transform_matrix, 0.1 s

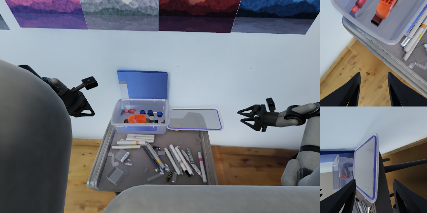R 533 -309 100, 56 65 -51, -20 -50 -85, 49. L 490 334 172, 27 -37 -89, -80 -60 0, 37. Base. Camera 63 60 629, 71 0 -71, 1 -100 1
right matrix: 0.803 -0.197 0.563 0.533 -0.577 -0.495 0.649 -0.309 0.151 -0.846 -0.511 0.100; gripper: 0.049
left matrix: 0.534 -0.800 0.274 0.490 -0.710 -0.600 -0.369 0.334 0.459 0.003 -0.888 0.172; gripper: 0.037
base: 0.000 0.000 0.000

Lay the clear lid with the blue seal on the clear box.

right matrix: 0.801 -0.193 0.567 0.534 -0.583 -0.471 0.663 -0.306 0.139 -0.861 -0.490 0.101; gripper: 0.037
left matrix: 0.534 -0.800 0.274 0.490 -0.710 -0.600 -0.368 0.334 0.458 0.002 -0.889 0.172; gripper: 0.038
base: 0.000 0.000 0.001
